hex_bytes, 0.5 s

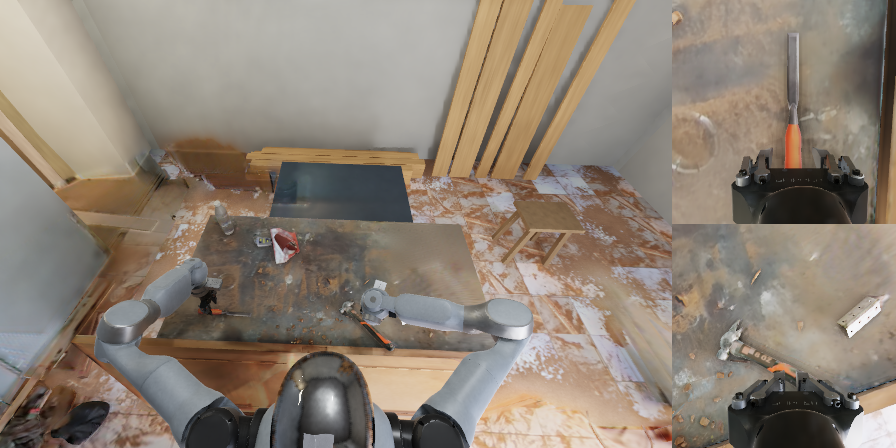R 165 1105 478, 10 96 27, 94 0 -35, 14. L -519 1207 551, -4 100 0, -5 0 -100, 53. Camera 1251, 1 75 66, 100 -2 0

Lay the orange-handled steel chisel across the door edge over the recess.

800800800800800800DB980080B8D98008008007C3
